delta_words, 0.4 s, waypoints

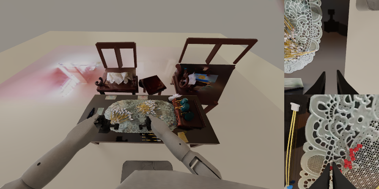R 76 897 289, 0 100 -1, -25 1 97, 4. L -277 740 220, 0 100 -1, -3 -1 -100, 17. Base. Camera 914, 0 78 63, 100 0 0

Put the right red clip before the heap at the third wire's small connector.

R left 16 up 30 near 2 tipaway 1 tipleft 1 close 4 L right 0 open 1 B500500500
